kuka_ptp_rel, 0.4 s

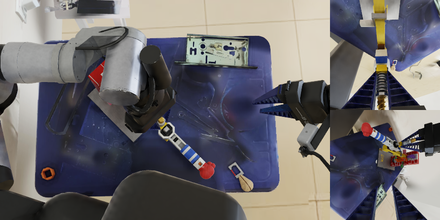R joints -48 -62 30 -83 -119 87 122, 359 -153 292, -25 73 -64, 24 68 69, 32. L joints -66 51 -51 -118 88 87 -49, 272 47 241, -12 -22 -97, 88 -48 1, 20. Camera 138 -1 1166, 18 5 -98, 28 -96 0

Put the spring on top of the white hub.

R: GRIP(31.6)
L: PTP_REL {A1 0.30, A2 -0.13, A3 -0.32, A4 0.09, A5 -0.44, A6 -0.27, A7 0.09}
L: GRIP(0.0)
